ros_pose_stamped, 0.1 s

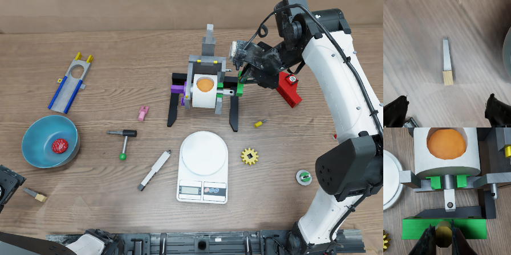R 414 -115 218, 10 48 -87, 99 -17 2, 13. L 146 505 133, 13 22 -97, 87 -50 0, 63. Camera 65 26 792, 35 0 -94, -3 -100 -1
right_pose: {position: {x: 0.4142, y: -0.1153, z: 0.2176}, orientation: {x: -0.738, y: -0.625, z: -0.201, w: 0.156}}
right_gripper: {position: 0.0127}
left_pose: {position: {x: 0.1464, y: 0.5052, z: 0.1335}, orientation: {x: -0.858, y: -0.497, z: -0.113, w: 0.065}}
left_gripper: {position: 0.0627}

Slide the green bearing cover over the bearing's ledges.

right_pose: {position: {x: 0.4252, y: -0.0981, z: 0.1847}, orientation: {x: -0.720, y: -0.642, z: -0.193, w: 0.180}}
right_gripper: {position: 0.0000}
left_pose: {position: {x: 0.1465, y: 0.5053, z: 0.1336}, orientation: {x: -0.858, y: -0.497, z: -0.113, w: 0.065}}
left_gripper: {position: 0.0636}
